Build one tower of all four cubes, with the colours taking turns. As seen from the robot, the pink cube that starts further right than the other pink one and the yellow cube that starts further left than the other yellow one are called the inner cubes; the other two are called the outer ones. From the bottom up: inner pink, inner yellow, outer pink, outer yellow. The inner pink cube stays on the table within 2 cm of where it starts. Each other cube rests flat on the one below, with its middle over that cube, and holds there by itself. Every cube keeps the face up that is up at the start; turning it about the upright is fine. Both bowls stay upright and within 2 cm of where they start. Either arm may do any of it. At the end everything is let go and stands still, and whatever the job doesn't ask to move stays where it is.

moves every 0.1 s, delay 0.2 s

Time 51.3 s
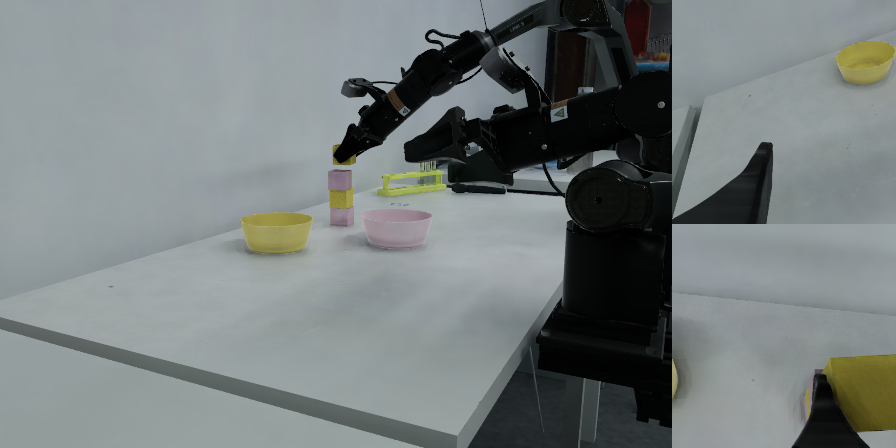C511 R502528546432567529538498593035 L527518431418528550557530576100

R494506500
R495505500
R496505500
R496505500
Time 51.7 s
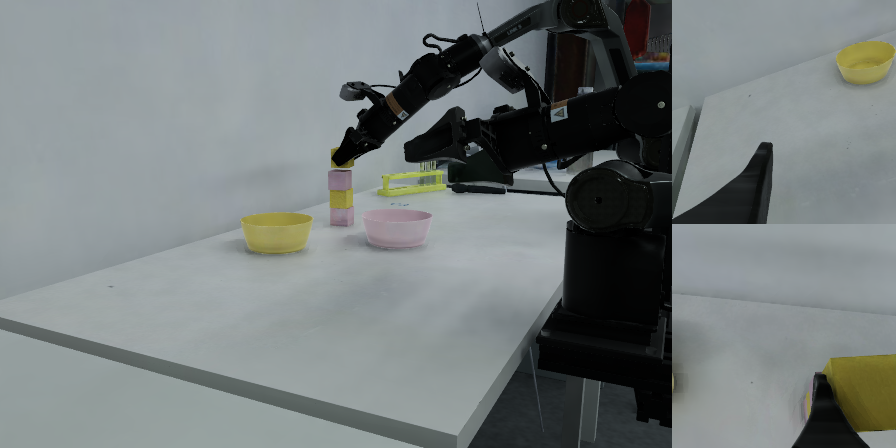C511 R501529547431566530538498592035 L527518431418528550557530576100

R497505500
R497505500
R497503501
R498502501
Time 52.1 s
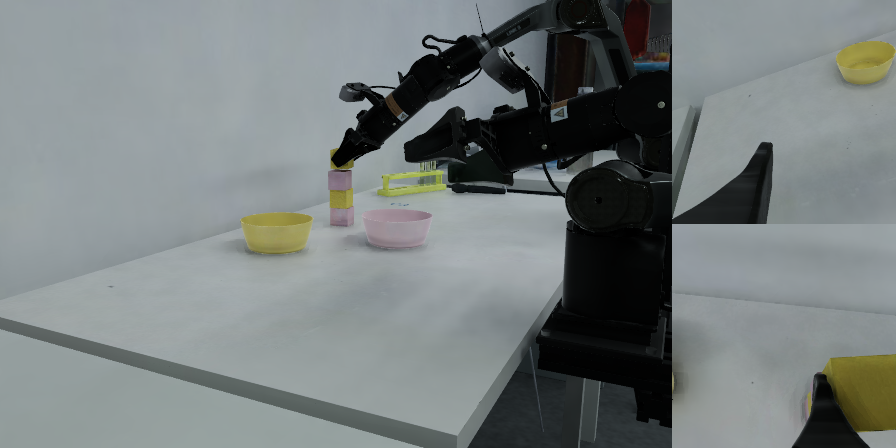C511 R501530546431566529538498593035 L527518431418528550557530576100

hold
hold
hold
R499499500500501501526
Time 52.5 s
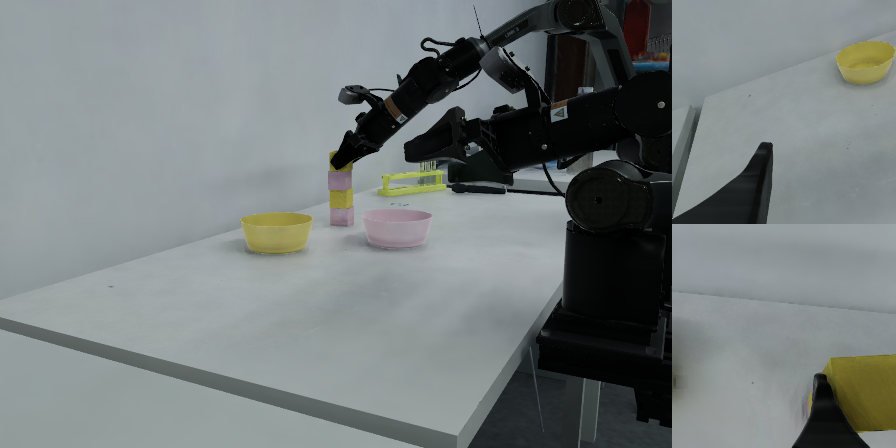C511 R501531547431567529538499593034 L527518431418528550557530576100

R499499500500501501526
R500499500500501500521
hold
hold
hold
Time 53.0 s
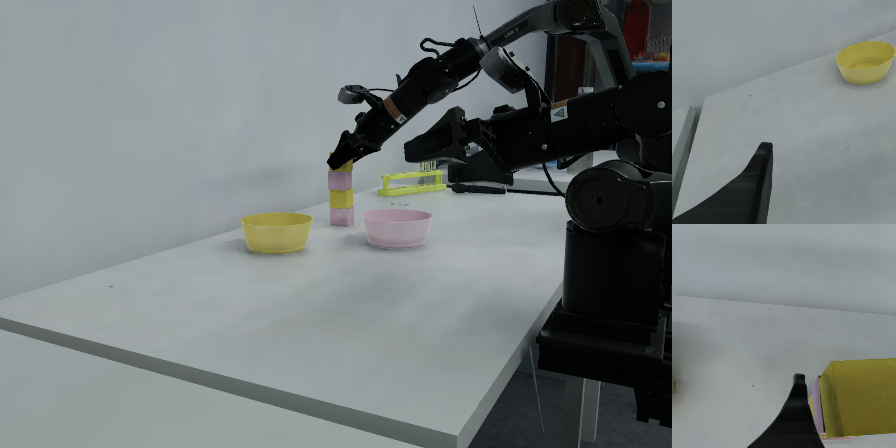C511 R500531547431566529538499592058 L527518431418528550557530576100

hold
R504493497
R507485496
R513475495500500500506
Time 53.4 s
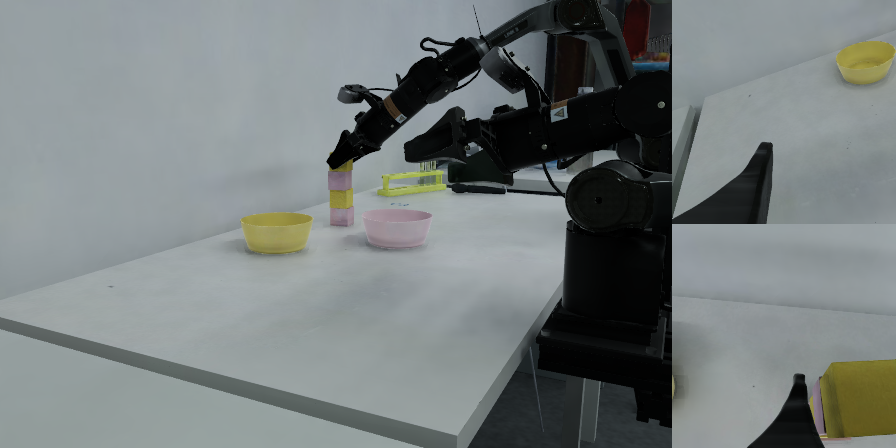C511 R500531547431566529538500592058 L527518431418528550557530576100

R517466493500500501506
R521465491500500501508
R525469490500500500506
R525476491
